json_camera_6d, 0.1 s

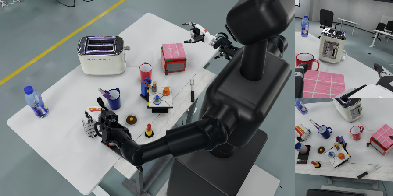R 206 -365 1395, -100 1 1, -1 -92 38, 105, tips -14 68 200, -17 196 211, -23 117 143, -43 121 142, -62 127 142. L -252 119 1250, -25 64 72, -33 -76 56, 80, tips 0 98 183, 5 201 188, 14 135 130, 34 139 128, 53 146 127. Camera 1135, 0 -59 -81
{"right": {"position": [0.206, -0.365, 1.395], "rotation": [-0.011, -0.383, -0.924, -0.008, -0.924, 0.383], "gripper": 0.105, "thumb": [-0.014, 0.068, 0.200], "index": [-0.017, 0.196, 0.211], "middle": [-0.023, 0.117, 0.143], "ring": [-0.043, 0.121, 0.142], "little": [-0.062, 0.127, 0.142]}, "left": {"position": [-0.252, 0.119, 1.250], "rotation": [-0.913, 0.098, -0.396, -0.326, -0.759, 0.564], "gripper": 0.080, "thumb": [0.000, 0.098, 0.183], "index": [0.005, 0.201, 0.188], "middle": [0.014, 0.135, 0.130], "ring": [0.034, 0.139, 0.128], "little": [0.053, 0.146, 0.127]}}

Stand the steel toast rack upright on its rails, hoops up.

{"right": {"position": [0.206, -0.365, 1.395], "rotation": [-0.011, -0.383, -0.924, -0.008, -0.924, 0.383], "gripper": 0.105, "thumb": [-0.014, 0.068, 0.200], "index": [-0.017, 0.196, 0.211], "middle": [-0.023, 0.117, 0.143], "ring": [-0.043, 0.121, 0.142], "little": [-0.062, 0.127, 0.142]}, "left": {"position": [-0.253, 0.118, 1.248], "rotation": [-0.913, 0.099, -0.396, -0.326, -0.760, 0.561], "gripper": 0.035, "thumb": [0.000, 0.098, 0.183], "index": [0.005, 0.200, 0.188], "middle": [0.014, 0.135, 0.130], "ring": [0.034, 0.139, 0.128], "little": [0.053, 0.146, 0.127]}}
